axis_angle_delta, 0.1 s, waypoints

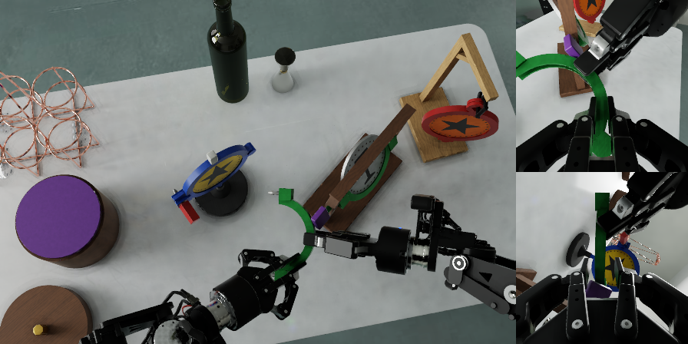R 342 -84 123, 33 89 -32, -21 40 89, 35. L 304 -48 108, 40 -81 -43, -90 -44 2, 15. Camera 202 34 1011, 29 -4 -96, -14 -99 0

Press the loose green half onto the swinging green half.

right position: -0.5 0.2 0.0; rotation: -0.53 -0.82 0.23 0.4; gripper: 3.6
left position: -0.5 0.2 0.1; rotation: 0.42 0.88 0.20 0.4; gripper: 0.0
